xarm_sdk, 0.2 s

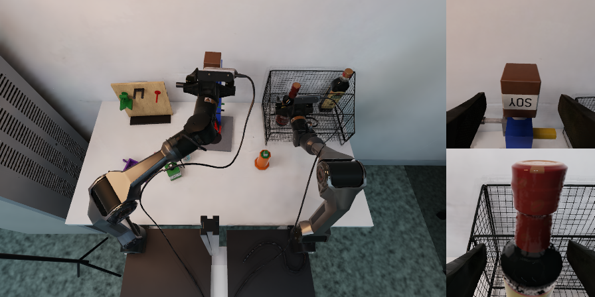R 504 -284 204, 96 2 -28, 3 -100 3, 91. L 408 22 438, 98 -7 -18, -7 -100 -1, 80. Camera -110 0 965, 46 -2 -89, 0 -100 2
right.set_servo_cartesian([504.4, -284.2, 203.6, 173.6, -73.7, 7.6])
right.set_gripper_position(771)
left.set_servo_cartesian([408.5, 22.2, 437.6, -178.1, -79.9, -6.2])
left.set_gripper_position(678)

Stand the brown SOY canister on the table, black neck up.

right.set_servo_cartesian([499.3, -283.7, 182.6, 174.8, -69.6, 6.6])
right.set_gripper_position(774)
left.set_servo_cartesian([408.5, 22.2, 437.5, -178.0, -79.8, -6.3])
left.set_gripper_position(681)
